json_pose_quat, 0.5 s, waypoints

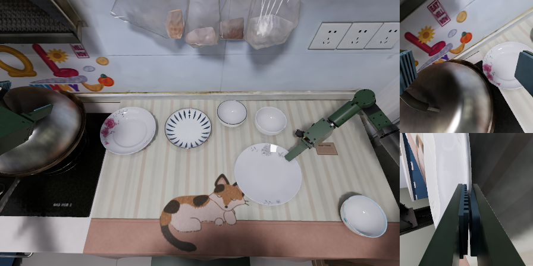R 466 -309 48, -47 69 -55, 30 -47 -83, 2. L 456 365 372, 79 -3 -61, -34 -85 -41, 86. Camera 183 -15 718, 49 2 -87, 2 -100 -1
{"right": {"position": [0.466, -0.309, 0.048], "rotation": [0.451, -0.844, -0.252, 0.142], "gripper": 0.002}, "left": {"position": [0.456, 0.365, 0.372], "rotation": [0.110, -0.860, 0.255, -0.427], "gripper": 0.086}}

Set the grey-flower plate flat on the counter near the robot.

{"right": {"position": [0.399, -0.162, 0.065], "rotation": [0.474, -0.865, -0.144, 0.084], "gripper": 0.000}, "left": {"position": [0.456, 0.365, 0.371]}}
